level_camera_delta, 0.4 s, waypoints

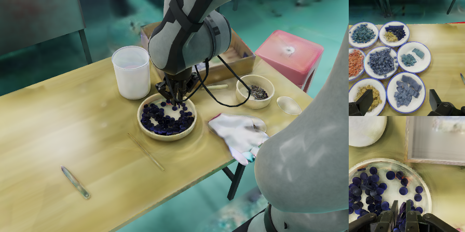R 12 648 608, -2 100 -1, 90 2 44, 16. L -516 298 136, -25 87 42, 85 -1 53, 88. Camera 702, 0 76 65, 100 -1 0

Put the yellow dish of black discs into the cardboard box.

R501497498501500499484
